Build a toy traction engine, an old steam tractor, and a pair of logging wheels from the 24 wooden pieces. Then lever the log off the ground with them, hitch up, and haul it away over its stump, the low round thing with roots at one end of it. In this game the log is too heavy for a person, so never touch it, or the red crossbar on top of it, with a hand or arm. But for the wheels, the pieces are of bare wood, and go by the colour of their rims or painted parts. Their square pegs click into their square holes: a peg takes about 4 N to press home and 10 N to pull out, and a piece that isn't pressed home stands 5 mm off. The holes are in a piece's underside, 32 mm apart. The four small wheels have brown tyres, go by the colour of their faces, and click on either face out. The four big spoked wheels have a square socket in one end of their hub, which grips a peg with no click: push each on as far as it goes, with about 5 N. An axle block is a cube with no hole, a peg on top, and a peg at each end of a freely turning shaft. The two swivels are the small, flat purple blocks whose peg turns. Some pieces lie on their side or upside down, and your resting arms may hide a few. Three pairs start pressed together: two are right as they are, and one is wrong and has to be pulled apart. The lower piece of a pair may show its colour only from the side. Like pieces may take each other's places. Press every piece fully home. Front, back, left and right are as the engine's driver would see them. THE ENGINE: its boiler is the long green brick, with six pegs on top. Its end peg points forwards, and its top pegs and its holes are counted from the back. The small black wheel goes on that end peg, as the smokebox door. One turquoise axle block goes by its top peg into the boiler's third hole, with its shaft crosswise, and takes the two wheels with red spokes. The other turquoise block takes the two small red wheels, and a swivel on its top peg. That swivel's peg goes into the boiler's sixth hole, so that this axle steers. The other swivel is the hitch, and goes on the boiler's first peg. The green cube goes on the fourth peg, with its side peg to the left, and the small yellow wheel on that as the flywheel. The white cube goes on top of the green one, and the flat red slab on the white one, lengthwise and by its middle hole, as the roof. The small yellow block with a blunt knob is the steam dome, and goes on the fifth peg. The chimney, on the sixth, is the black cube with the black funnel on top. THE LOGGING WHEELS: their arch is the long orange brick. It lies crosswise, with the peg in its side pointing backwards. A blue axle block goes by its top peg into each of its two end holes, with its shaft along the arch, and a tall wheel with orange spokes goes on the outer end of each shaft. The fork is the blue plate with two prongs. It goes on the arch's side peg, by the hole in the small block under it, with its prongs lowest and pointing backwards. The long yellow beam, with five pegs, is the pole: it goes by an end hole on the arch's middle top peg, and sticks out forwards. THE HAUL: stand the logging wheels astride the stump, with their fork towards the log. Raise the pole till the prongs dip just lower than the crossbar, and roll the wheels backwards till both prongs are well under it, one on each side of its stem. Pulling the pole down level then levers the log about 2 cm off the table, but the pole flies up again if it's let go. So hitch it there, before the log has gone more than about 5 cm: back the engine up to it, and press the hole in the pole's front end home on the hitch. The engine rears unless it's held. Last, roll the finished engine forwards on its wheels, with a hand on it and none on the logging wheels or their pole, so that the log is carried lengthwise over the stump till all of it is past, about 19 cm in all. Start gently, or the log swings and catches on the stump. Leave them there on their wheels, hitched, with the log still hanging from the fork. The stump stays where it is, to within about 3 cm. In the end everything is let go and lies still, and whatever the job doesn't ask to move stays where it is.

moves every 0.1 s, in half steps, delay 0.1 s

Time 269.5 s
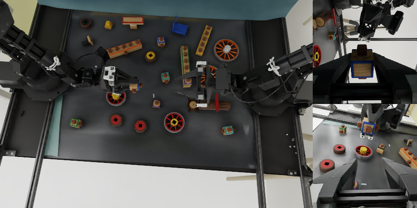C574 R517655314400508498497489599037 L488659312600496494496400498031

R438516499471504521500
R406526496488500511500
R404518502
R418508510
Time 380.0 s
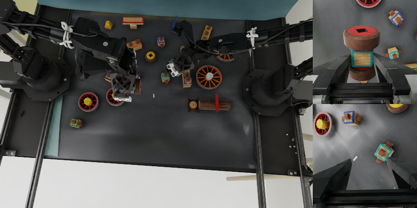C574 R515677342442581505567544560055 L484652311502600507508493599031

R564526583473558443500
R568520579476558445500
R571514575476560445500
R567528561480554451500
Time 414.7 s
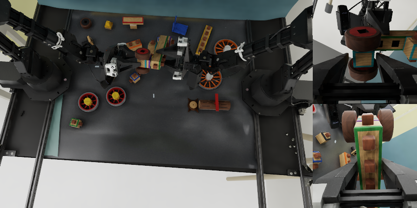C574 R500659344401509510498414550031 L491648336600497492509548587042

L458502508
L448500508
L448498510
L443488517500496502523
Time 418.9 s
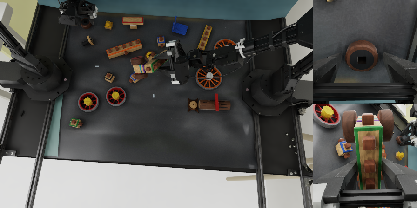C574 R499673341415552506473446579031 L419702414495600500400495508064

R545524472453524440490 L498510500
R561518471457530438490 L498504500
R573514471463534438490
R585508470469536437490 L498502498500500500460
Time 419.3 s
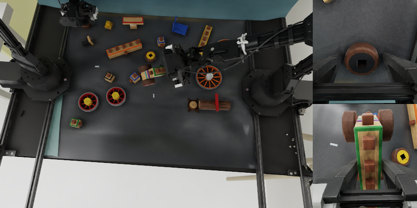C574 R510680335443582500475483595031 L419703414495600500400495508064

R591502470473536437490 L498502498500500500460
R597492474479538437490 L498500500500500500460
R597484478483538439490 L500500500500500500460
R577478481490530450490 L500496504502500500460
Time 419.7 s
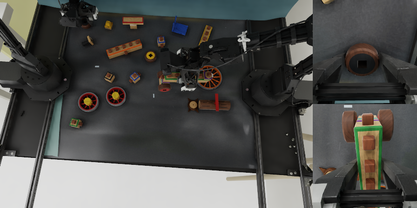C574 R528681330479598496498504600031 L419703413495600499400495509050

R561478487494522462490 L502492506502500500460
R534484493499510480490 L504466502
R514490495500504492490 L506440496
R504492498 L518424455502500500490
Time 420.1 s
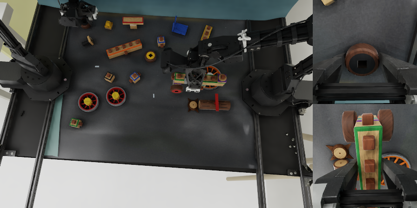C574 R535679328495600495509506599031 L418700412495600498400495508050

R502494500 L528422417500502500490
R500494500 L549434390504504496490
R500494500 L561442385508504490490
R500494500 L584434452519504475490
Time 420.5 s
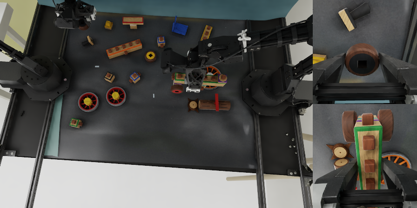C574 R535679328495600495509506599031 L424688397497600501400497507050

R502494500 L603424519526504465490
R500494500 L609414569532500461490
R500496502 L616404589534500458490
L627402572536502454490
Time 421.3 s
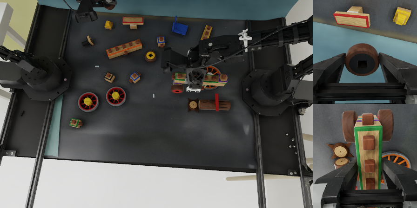C574 R535678328495600495509506599031 L463661408543583535410540516050

L625452394514512445490
L604458371504512446490
L590458360500516444490
L570460353496518444490
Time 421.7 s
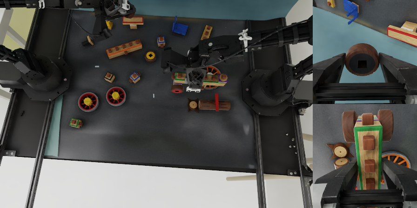C574 R535678328495600495509506599031 L482654387569564533428565524050

L557456349489518442490
L547462346481520439490
L545468340479524437490
L554502353477526439490
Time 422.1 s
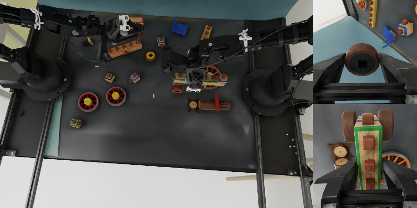C574 R535678328495600495508506599031 L490650362590539521457587523050

L562536367475528441490
L562578401472526451490
L559604423472526459490
L559594437475522471490
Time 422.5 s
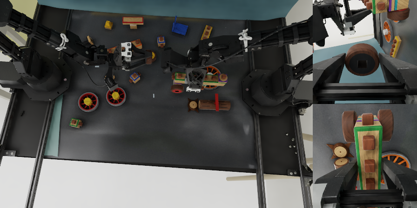C574 R535678328494600495508506599031 L500664344599515503485598512050

L566568443479518479490
L570528449485514485490
L568502455492508490490
L543502472496504496490
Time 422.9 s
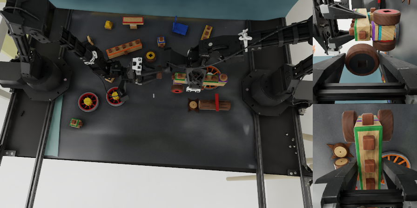C574 R535678328494600495508506599031 L511672336600504495496600505051

L521504483
L506504494
L504504498
L502504498
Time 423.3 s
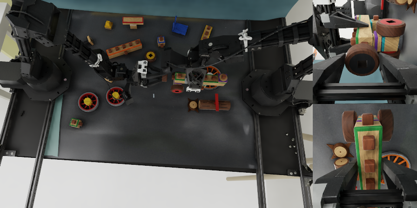C574 R535678328494600495508506599031 L514672334600504494497600504051

L502504498
L504502500
L502504498
L502504498
L502504498
L502504498
L502506498
L502504498
L502506498
L502504498
L506504494500502502490
L508504490504504502490
L514504489
L516504491
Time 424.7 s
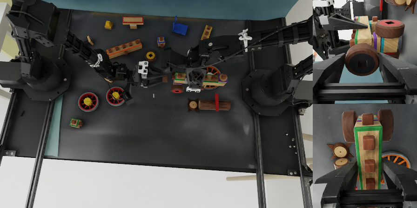C574 R535678328494600495508506599031 L515672334600505492496600507051

L516504495
L514504495
L510502496
L506500496
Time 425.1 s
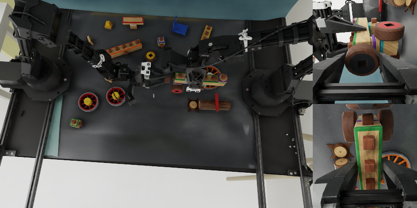C574 R535678328494600495508506599031 L517673333600505492495600507051

L504500496
L502500496
hold
hold
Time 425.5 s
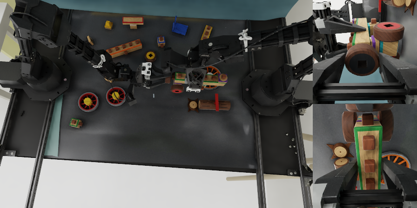C574 R535678328494600495508506599031 L517673333600505492495600507051

hold
hold
hold
hold
L502500498
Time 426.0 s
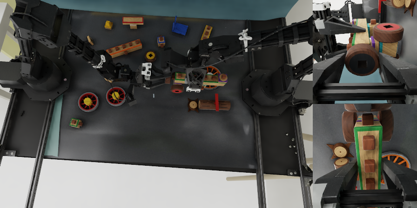C574 R535678328494600495508506599031 L517673333600505492495600506051

L504498496
L504498498
L506498498
L508494498
L506496498
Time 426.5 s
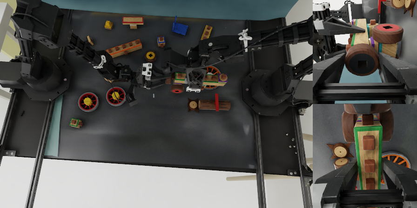C574 R535678328494600495508506599031 L518673333600506492495600506051

L506494498
L506494498
L508490498
L510490498
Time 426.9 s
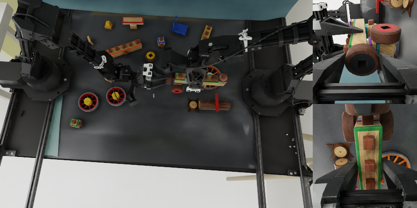C574 R535678328494600495508506599031 L518674333599506492494600506051

L512490499
L514488497
L510488498
R496498500 L510488498
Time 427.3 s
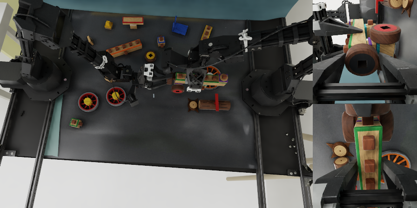C574 R536678328495600495508506599031 L519675333599507492493600506051

R494498498 L510484498
R494498500 L508484498
R494498500 L508484498
R496498500 L508484498
R496498500 L508486498
R496498500 L508484498
R494498500 L508484498
R494498500 L508486498
R494498500 L508486500
R494498498 L508484498
R494498500 L508484498
R494498498 L508486498
R494498500 L508486498
R494498498 L508484498
R496498500 L508486498
R494498500 L492482498
R494498500 L478478499
R496498500 L480482499
L490488498
L492492496
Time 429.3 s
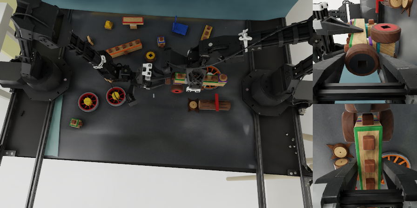C574 R535678328494600495508506599031 L517674333600506492494600506051

L488494493498502494490
L488496493498502494490
L490498492
L492500492
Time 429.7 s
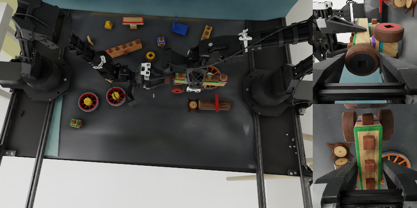C574 R535678328495600495508506599031 L516673333600503492497600505051

L494502494
L494500496
L494502494
L496500492
L498500496
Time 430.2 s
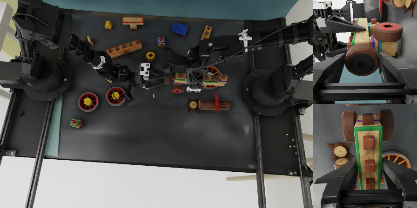C574 R535678328495600495508506599031 L516673333600503492497600505051

hold
hold
hold
L498494498500500502490
L498488496
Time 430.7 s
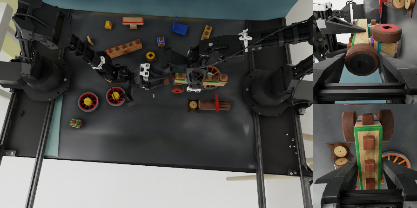C574 R535678328495600495508506599031 L516674332600504492497600505051

L504488498
L510490502
L512492503
L516492505
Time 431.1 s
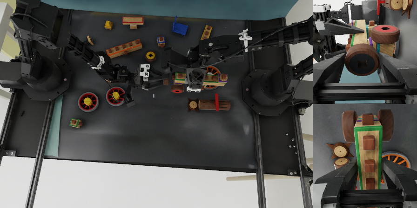C574 R535678328495600495508506599031 L516674332600505492495600505051

L514492503
L510494504
L506498504
L506498504
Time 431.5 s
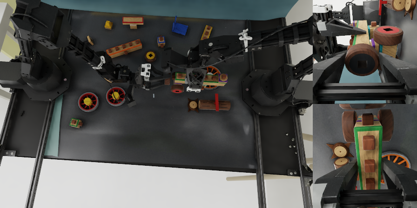C574 R535678328495600495508506599031 L517673332600504491496600505051

L506498504
L506498504
L504500504
L504498506
L502500506
hold
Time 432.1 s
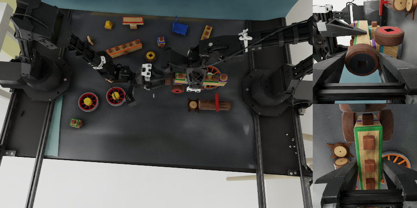C574 R535678328495600495508506599031 L517673332600504491496600505051

L500498506
L500498504
L500500502
hold
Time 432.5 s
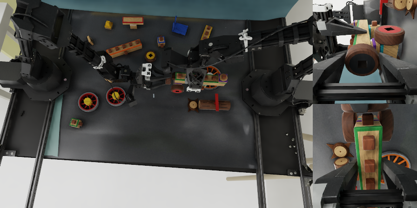C574 R535678328495600495508506599031 L517673332600504492496600505051

hold
L500500502
L502500504
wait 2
L502504498
L504502498
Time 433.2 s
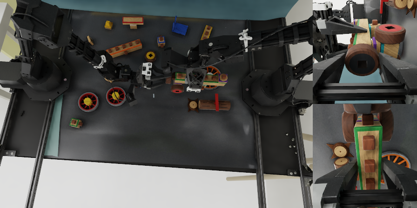C574 R535678328495600495508506599031 L518673333600504492496600505051

L504502498
L504500500
L504502498
L506500498
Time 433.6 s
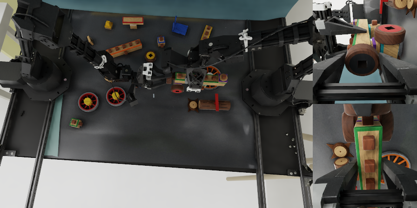C574 R535678328495600495508506599031 L518673333600504492496600505051

L506500500
L508500498
L506502498
L508502498
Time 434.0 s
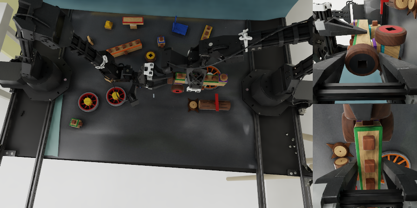C574 R535678328495600495508506599031 L519673332600504492497600505051

L506502498
hold
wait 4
L506500496
L510502496
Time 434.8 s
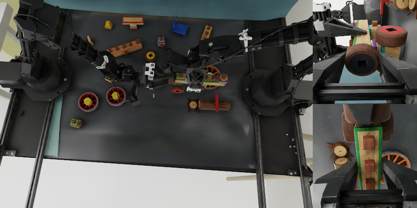C574 R536678328495600495508506599031 L520673332600504492496600505051

L514500497
R496500500 L514498495
R492498500 L516496497
R490496502 L518496495
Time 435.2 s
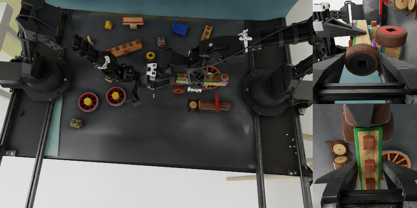C574 R537679328497600495508505599031 L522674332600505492495600505051

R488496501 L514494495
R486496501 L510494500
R486496501 L506492500
R486496501 L506494498
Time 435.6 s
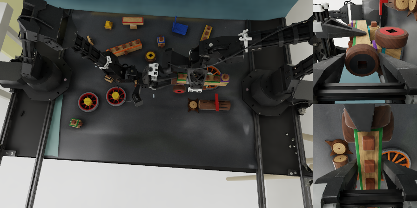C574 R537679328497600495508505600031 L523674332600505492495600504050

R486496501 L496494500
R486496501 L488494501
R486496501 L480494501
R488496501 L474496501
R492496500 L478494501
L484494503
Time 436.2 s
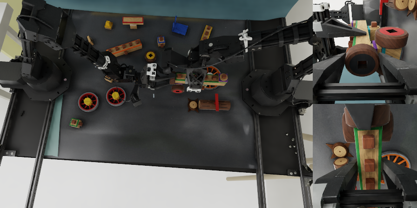C574 R535678328494600495508505600031 L521673332600504492496600504050

L488498503
L490498500
L490498500
R504502500 L494496502
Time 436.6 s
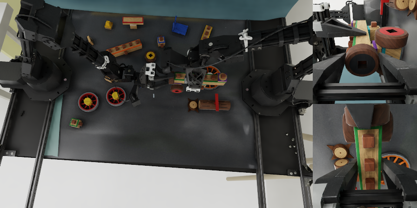C574 R534678328493600495508505600031 L520673332600504492497600504050

R506504500 L496500500
R508504500
R506504500
R506504500
R506504500
R506504500
R506504500
R506504500 L504500500
R506504500 L510500500
R506504500 L510500500500500502514
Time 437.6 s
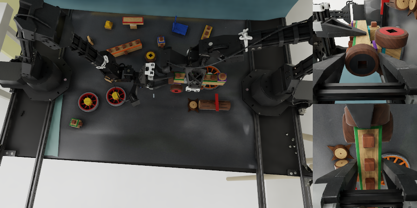C574 R534677328493600495508505600031 L520673332600504492496600505050

R506504500 L508502500500500502510
R504504500 L506500500500500500508
L506496500
L506496500
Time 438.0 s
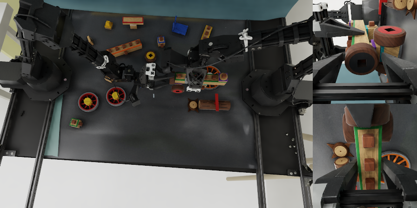C574 R535678328495600495508506599031 L520673332600505492495600505059

L506496500
L506496500
L506498500
hold
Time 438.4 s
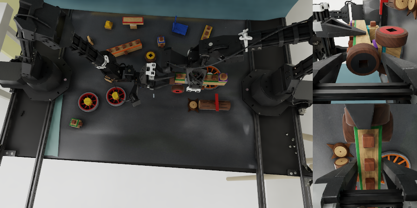C574 R535678328494600495508506599031 L521673332600505492496600505059

hold
hold
hold
R524476497 L474502503
R546452496 L448502504
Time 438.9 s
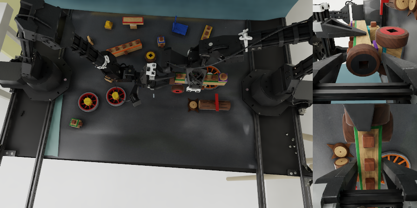C574 R536678328495600495508506599031 L521673332600504492496600505059

R584420494 L431494517506496504500
R606402491500500500490 L427486527512492505500
R598422490 L451458564533480515493
R580450490498500496490 L474438597549470526493
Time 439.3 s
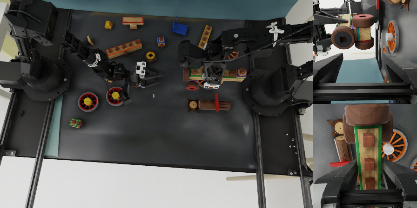C574 R552663327495600495509506599031 L510671337600509497492599515057

R524494493 L481416615554468540495
R478522497 L477410615550472548500
R472524499 L462416582534488555500
R480512499 L446432554517502559500
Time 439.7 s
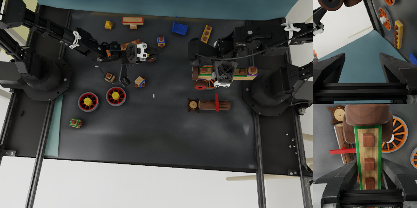C574 R554664327497600494509506599031 L507655356593532519463582544053

R490500498 L431478521491508566500
R490498498 L424518503473506569500
R490498498 L421556479459498570500
R492498498 L424568461451490568500
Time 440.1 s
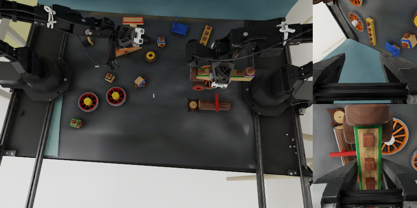C574 R553665327497600494509506599031 L495658358572568510433565536053

R492496498 L427570439449480566500
R496498498 L427564425451472566500
L427558397459466566500
L425550379465462566500
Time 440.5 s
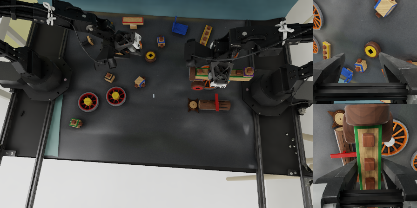C574 R552664326497600494509506599031 L480671348540592496408540502053

L418544373479456565500
L413540380489450565500
L420550401500456554500
L429562425508462542500
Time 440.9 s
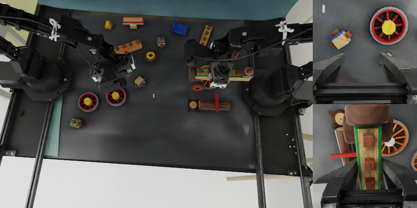C574 R552664326497600494509506599031 L464679328506600494405504469053

L456566460509480526500
L471568481507494514500
L484546497502500508500
L488526497
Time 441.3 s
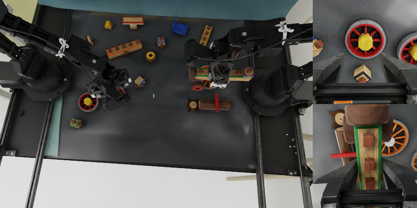C574 R552664326497600494509506599031 L459688323498600498409497459053

L488514497500502506500
L488510499
L488508499
L490506498
L490506498
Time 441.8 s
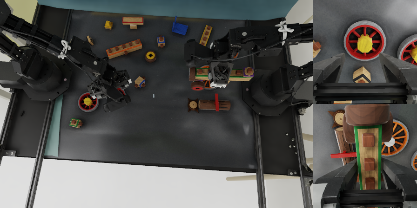C574 R552664326497600494509506599031 L459689323497600497409496459053

L492504498
L496502498
hold
hold
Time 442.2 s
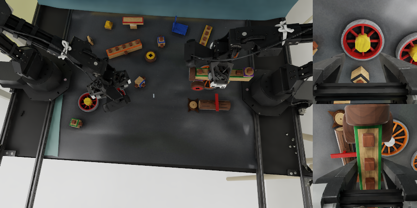C574 R552664326497600494509506599031 L458689323495600498409495459053

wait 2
R490500504500518498490 L498520498
R480500511502534498490 L496542500502500500500
R465500520502558500490 L496550500
R455502526504572502490 L498548500
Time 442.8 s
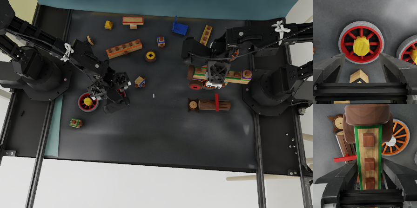C574 R549665327497600495527506596031 L457695323495600498409495460053

R449504532504580502490 L500538502
R447506534506584502490 L500530502
R448506536506584502490 L498518502
R448506536506584504490 L498510502
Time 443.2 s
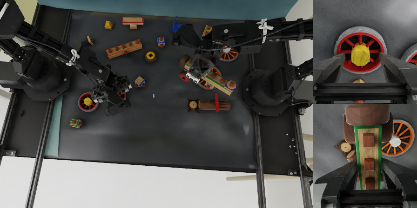C574 R539666331495600500572504570031 L457700323495600498408495460053

R450508540506584504490 L500504502
R448510542506584506490 L498504502
R452512542506580506490 L498502502500498500460
R454510542506578506490 L498502502500498500460
